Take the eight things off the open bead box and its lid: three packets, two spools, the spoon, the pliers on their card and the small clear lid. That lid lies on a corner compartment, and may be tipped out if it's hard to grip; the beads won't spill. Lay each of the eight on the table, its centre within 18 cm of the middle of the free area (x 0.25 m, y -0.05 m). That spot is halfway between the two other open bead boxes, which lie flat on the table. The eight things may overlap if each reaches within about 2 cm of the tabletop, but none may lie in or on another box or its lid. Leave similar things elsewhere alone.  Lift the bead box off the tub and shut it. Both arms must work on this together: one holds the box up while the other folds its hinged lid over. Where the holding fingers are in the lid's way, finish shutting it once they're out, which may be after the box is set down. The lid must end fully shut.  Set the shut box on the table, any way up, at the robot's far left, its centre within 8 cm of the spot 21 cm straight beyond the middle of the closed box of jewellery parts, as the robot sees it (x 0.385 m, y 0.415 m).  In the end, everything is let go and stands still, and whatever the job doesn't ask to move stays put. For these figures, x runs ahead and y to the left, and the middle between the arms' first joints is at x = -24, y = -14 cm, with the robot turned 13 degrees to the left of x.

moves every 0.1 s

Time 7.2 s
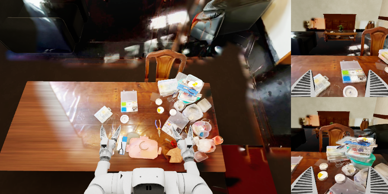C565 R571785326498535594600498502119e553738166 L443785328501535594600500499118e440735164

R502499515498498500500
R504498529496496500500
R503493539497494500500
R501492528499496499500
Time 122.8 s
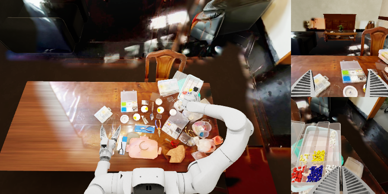C565 R609789388546574548584481450003e614676293 L443785328501535594600500499118e440735164

R502497499
R502498499
R503498499
R503498500
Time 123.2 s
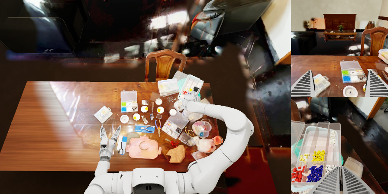C565 R609789388546574548584481449003e614676293 L443785328501535594600500499118e440735164

R502499500
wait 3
R486500501500495501498 L501503506499501495500
R470499502501490502498 L502505513499501490500
R461499504501488503498 L502505517499501488500
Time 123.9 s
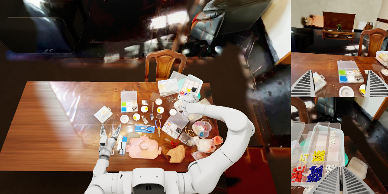C565 R602789388541575552588482456003e614675293 L443787331505536593600491498118e440740167

R475499503500492503498 L501503512499501492500
R473499504500491503498 L501503512499501492500e493518512
R464498505501489503498 L502505514499501489500e491522515
R459499504501488504498 L502507516499502488500
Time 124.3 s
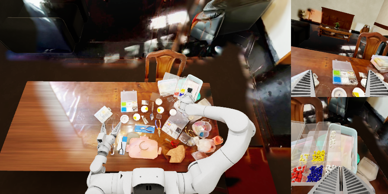C565 R591789389531576557593486467003e614674292 L444789336512536592597476497118e439749172

R471498504501491503498 L502504511499501492500
R472498505501491502498 L502503512499501492500
R464499507501489503498 L502505515499501489500
R458500507501487504498 L503506517499502488500
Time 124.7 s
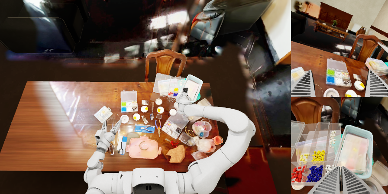C565 R580789392520576561597490480003e614673292 L445791341519536591593463496118e438757178

R472502503500491502498 L502503512499501492500e492514515
R472504503500491502498 L502503512499501492500e492513515
R463504507501489503498e502512504 L502506514499501490500
R459504509501488504498e503515505 L503506517499502488500
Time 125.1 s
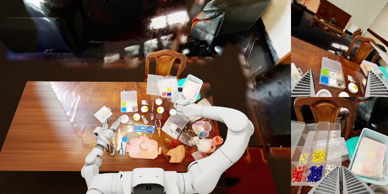C565 R567789394509576564600494494003e613675294 L445793346525534591587450495118e436763185

R476506503499492503498 L502503512499501492500
R476506504499492503498 L503503513499501492500
R467505509501489503498 L504505516499501489500
R461506510501488503498 L503506518498502487500
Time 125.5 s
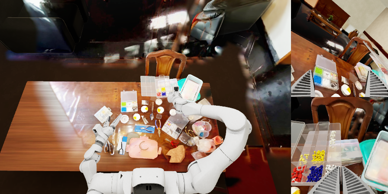C565 R556791397498576565600498506003e613678295 L447795351531532589579438494118e436769193

R474506505500492502498e499511506 L502503512499501492500
R474506506500491502498e500513506 L503503514499501493500
R469508507500490503498 L506505517499501489500
R463508509500488504498 L506506519499501487500
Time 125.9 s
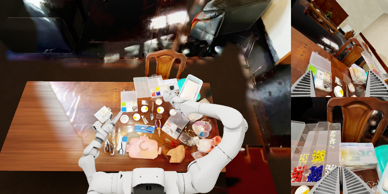C565 R545793401486575564598502519003e611681298 L449797357537529588569428494118e435774202

R474506505500492502498 L503504513499501492500
R489503501500497501498 L507504518499502489500e491508522
R495501499 L511507526498502483500e489511531
R496500500 L513511532497502482500
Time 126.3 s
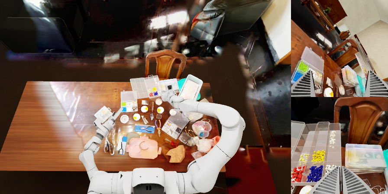C565 R541794401483575563597503523003e610683300 L452800365544523587554416495118e433778211

R496500500 L515510534498503482500
R496500500 L511505523499502488500
R496500500 L512503522499502489500
R497500501 L517506527498502485500e491503530
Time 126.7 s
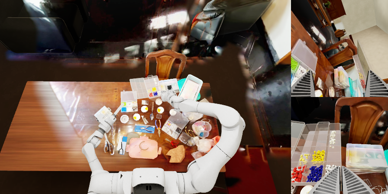C565 R541794401482575563597503524003e610683300 L458804375551516585536407496118e432781224

R498499501 L514504523499502487500e490501524
L507507523499501489500
L511505525499501488500
L512504525499501488500
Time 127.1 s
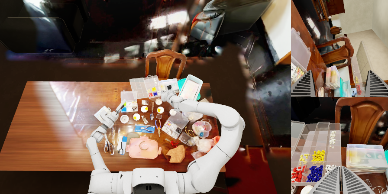C565 R540794401482575563597503524003e610683300 L463807384554509583519402498118e430782234

L507499516500501493500
L505499513500501494500
L506500513500501493500
L507501512500501494500e493498513
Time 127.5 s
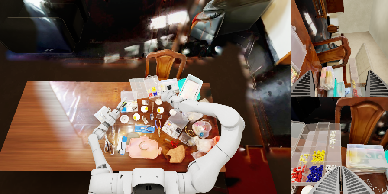C565 R540794401482575563597503524003e610683300 L465808389556504582510400499118e429782241

L505500510500500495500e493497510
L501501509500500496500
L501501507
L501500507500500498500
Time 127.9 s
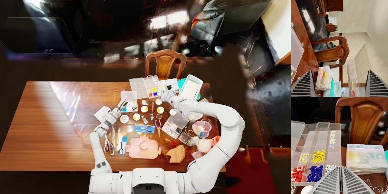C565 R540794401482575563597503524003e610683300 L467809392557502582504400499118e427781245

L502500506499500498500
L503500506499500497500
L504500505500500497500
L503499503
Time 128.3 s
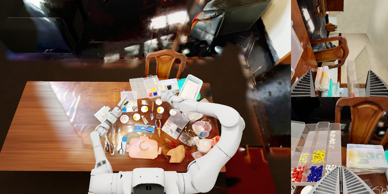C565 R540794401482575563597503524003e610683300 L468809394557501582501400500118e428781247

L501500502
hold
hold
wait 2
L511499504
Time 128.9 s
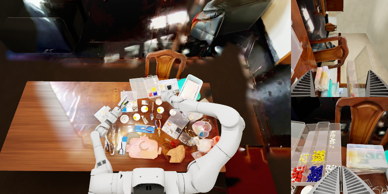C565 R540794401482575563597503524003e610683300 L468809394557500582501400500118e428781248

L523498508
L529496510
L528496511
L527495511
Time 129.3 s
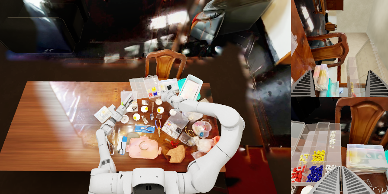C565 R540794401482575563597503524003e610683300 L479809398557501582501400500118e434783249

L527494510
L524487509
L520481507
L517475506
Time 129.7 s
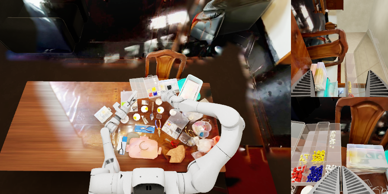C565 R540794401482575563597503524003e610683300 L487805401557501582502400500118e439783251

L517473504
L520474504
L523477503
L525480504e506500502
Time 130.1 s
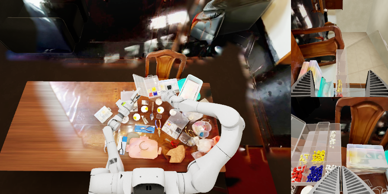C565 R540794401482575563597503524003e610683300 L496795403557501582502400500118e446784251

L525480506e503500504
L522491506
L523495506
L516498504
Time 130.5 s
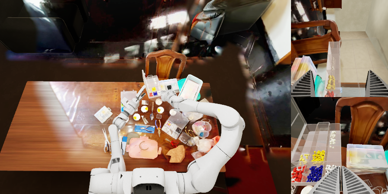C565 R540794401482575563597503524003e610683300 L505790405557500582501400499118e448784252

L513501505e495499506
L515504505e493499507
L510505505
L507502504
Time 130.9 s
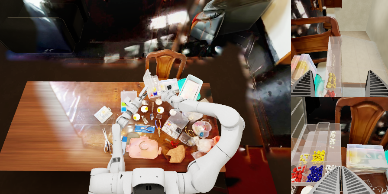C565 R540794401482575563597503524003e610683300 L511792407557501582501400500118e447783254

L506502505500500500495
L506503505500501500495
L505503505500500500494e492498507
L504503504500500500494e491498506
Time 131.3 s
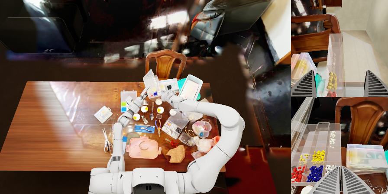C565 R540794401482575563597503524003e610683300 L513793409557501582501400500110e446783257

L499504504500500500494
L501502504
L503501504
L502501503
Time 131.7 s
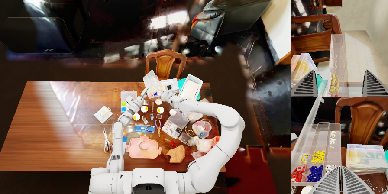C565 R540794401482575563597503524003e610683300 L514794410558500582501400500106e445782259

L501501501500500500495
L501500501500500500495
L500500500500500500494
L500500500500500500494
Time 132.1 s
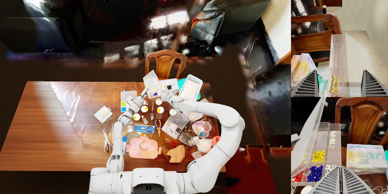C565 R540794401482575563597503524003e610683300 L514794410558500582501400500098e445782259

L500500500500500500494
L500500500500500500494
L500500500500500500494
L500500500500500500494
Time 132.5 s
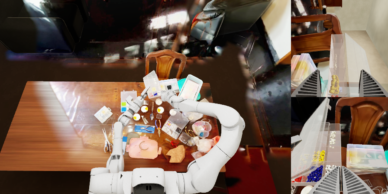C565 R540794401482575563597503524003e610683300 L514794410558500582501400500088e445782259

L500500500500500500494
L500500500500500500494
L500500500500500500494
L500500500500500500494
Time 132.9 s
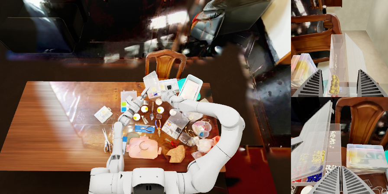C565 R540794401482575563597503524003e610683300 L514794410558500582501400500079e445782259

L500500500500500500494
L500500500500500500494
L500500500500500500494
L500500500500500500494
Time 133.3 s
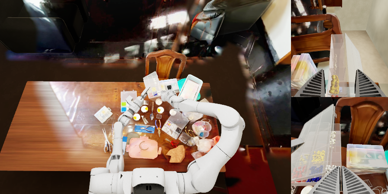C565 R540794401482575563597503524003e610683300 L514794410558500582501400500068e445782259

L500500500500500500494
L500500500500500500494
L500500500500500500494
L500500500500500500494
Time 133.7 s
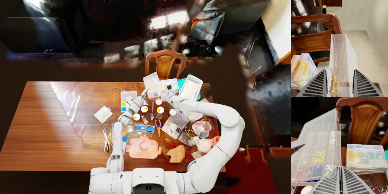C565 R540794401482575563597503524003e610683300 L514794410558500582501400500060e445782259

L500500500500500500494
L500500500500500500494
L500500500500500500494
L500500500500500500494
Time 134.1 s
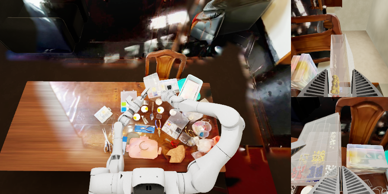C565 R540794401482575563597503524003e610683300 L514794411558501582501400500053e445782259

L500499500500500500494
L500500500500500500494
L501500500500500500495
L501500500500500500507
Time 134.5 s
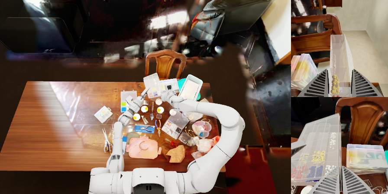C565 R540794401482575563597503524003e610683300 L514794411558501582501400500052e445782259

L500500500
hold
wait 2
R501500499500500500514
R501500499500500500507
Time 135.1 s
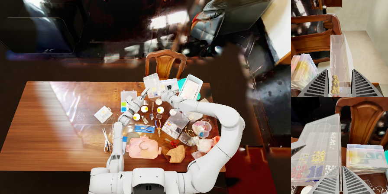C565 R540794401482575563597503524007e610682300 L514794411557501582501400500052e445782259

R502492493500500500505
R504486487
R508483484
R511483483
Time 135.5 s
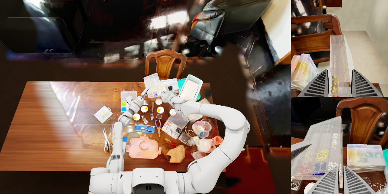C565 R541788396481575563597504524009e613680295 L514794411557501582501400500052e445782259

R515484481
R517486481
R512491487
R506476494500500499491e511499485
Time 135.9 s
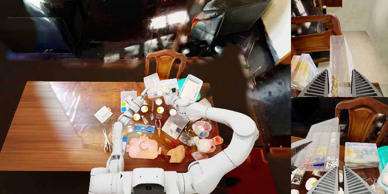C565 R545782390481575563597503524004e618677288 L514794411557501582501400500052e445782259

R503461495500500499491e509494483
R502472498
R502490500
hold
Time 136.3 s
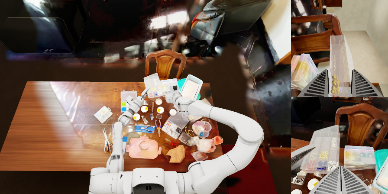C565 R546774390482575564597503524000e620675285 L514794411557501582501400500052e445782259

hold
hold
R492501511 L500500500500500500490
R483501523
R479505529
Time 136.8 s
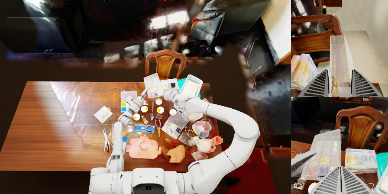C565 R542773396482575564597503524000e616675290 L514794411557501582501400500051e445782259

R486507519
R489510519
R487511527
R486514531
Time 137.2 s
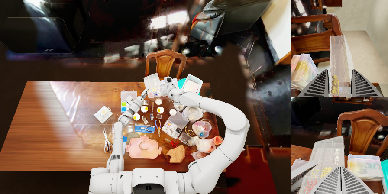C565 R536774407482574564597503524000e609676298 L514794411557501582501400500051e445782259

R491513519e487514517 Le493499500
R493521514e491520515 Le493499501
R496530517 L496501501
R497524511
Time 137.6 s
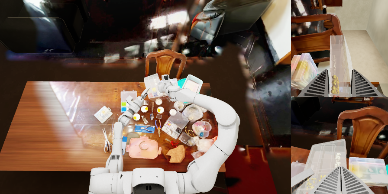C565 R534782414482575564597503524000e604682305 L514795410558501582502400500051e444782259

R496522505
R496524504 L499498501
R497524501 L500498500
R499520499
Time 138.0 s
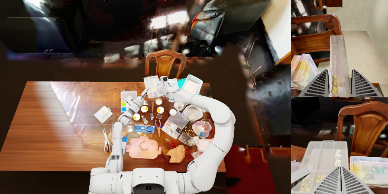C565 R533789415482575564597503524000e602686307 L514795410557501582502400500051e444782259

R500512498
R501508498 L501498500
R506492496499500500514e507500495 L501498500
R510478493499500500510 L501498500
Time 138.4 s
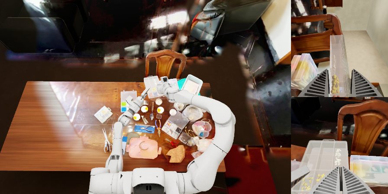C565 R534788414482575563597503524006e603687306 L514794410557501582501400500051e444782259

R509476495500500499508
R512475494501500500530
R515476489500500500530
R518479490500500500517
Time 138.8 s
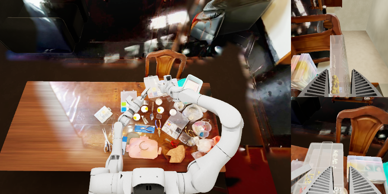C565 R538778410482575563597503524037e608682301 L514794411557500582501400500051e444782259

R511488495e511499490
R509491496500500500532e510502492
R509491494500500500532
R509491495500500499517
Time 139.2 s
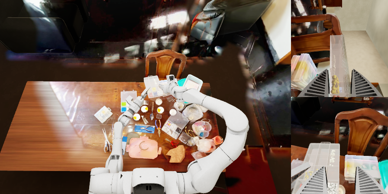C565 R542774408482575563597504524067e612681297 L514794411557500582501400500051e443782259

R508491497
R507494497 Le495499500
R507496496 Le495499500
R506497497
